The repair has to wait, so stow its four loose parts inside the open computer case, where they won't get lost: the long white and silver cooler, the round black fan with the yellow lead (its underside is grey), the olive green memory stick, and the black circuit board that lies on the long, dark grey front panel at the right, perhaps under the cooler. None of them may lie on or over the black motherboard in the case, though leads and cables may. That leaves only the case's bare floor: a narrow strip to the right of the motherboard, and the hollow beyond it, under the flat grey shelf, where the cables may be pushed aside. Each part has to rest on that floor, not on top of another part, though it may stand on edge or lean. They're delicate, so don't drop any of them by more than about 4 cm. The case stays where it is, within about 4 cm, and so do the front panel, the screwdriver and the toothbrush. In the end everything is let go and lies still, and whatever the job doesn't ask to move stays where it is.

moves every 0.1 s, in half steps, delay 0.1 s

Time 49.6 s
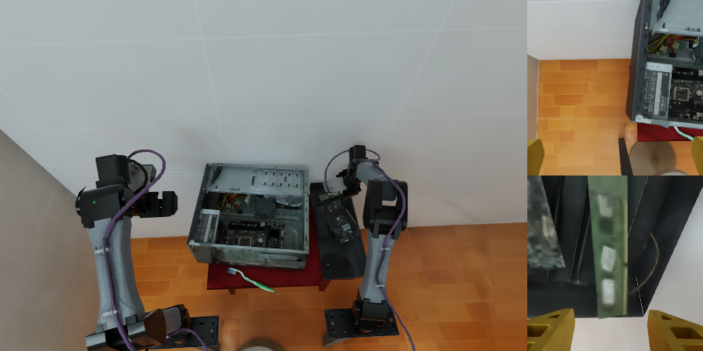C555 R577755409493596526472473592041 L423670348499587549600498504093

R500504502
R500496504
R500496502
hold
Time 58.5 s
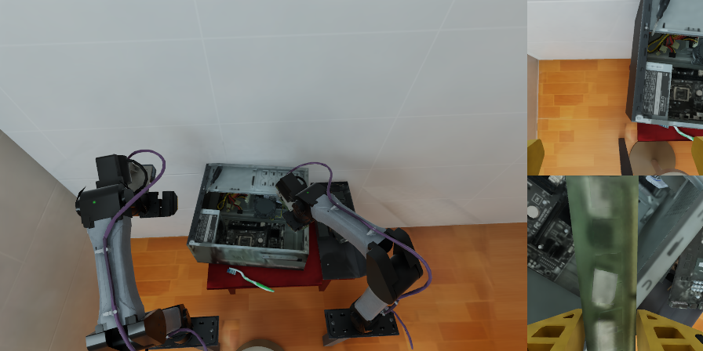C555 R523720358502597524587487547026 L423670348499587549600498504093

R443512510504550494500
R457536509505550492500
R471556510505550490500
R485554511505542488500
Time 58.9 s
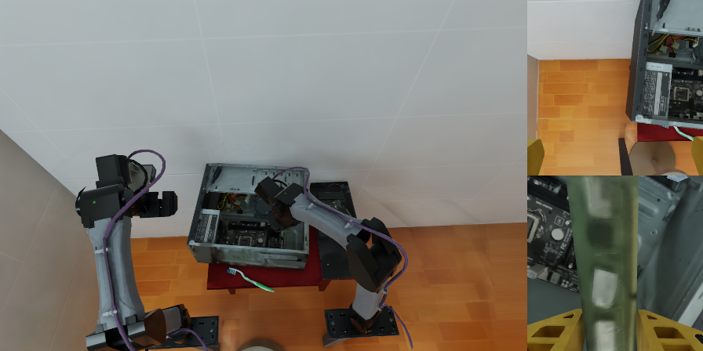C555 R513725357505598520595489529026 L423670348499587549600498504093

R495564518509538489500
R498568526513532489500
R504578528513530489500
R506572523511524489500
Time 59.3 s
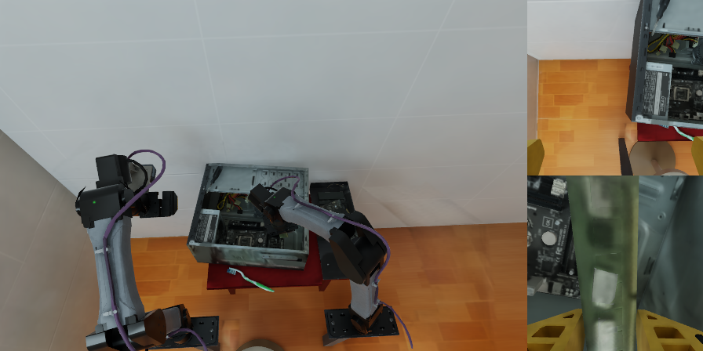C555 R511737357512598517598486513026 L423670348499587549600498504093

R509568519511522487500
R508558521511518489500
R508556521511516489500
R511552519511514489500
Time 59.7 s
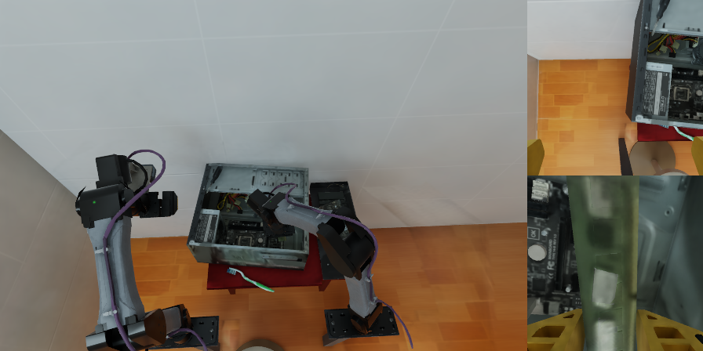C555 R511743358514598515599485506026 L423670348499587549600498504093

R511546517511512487500
R513538517511512487500
R513536517509510487500
R513534515509510487500
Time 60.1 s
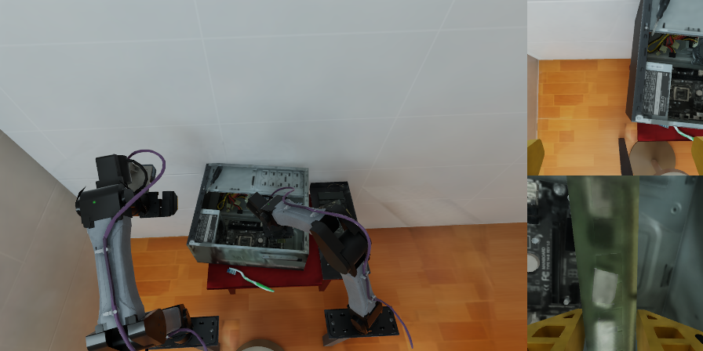C555 R511748358515598515599485502026 L423670348499587549600498504093

R513534515509508487500
R513532515509508489500
R513528513509506489500
R515522513509506489500
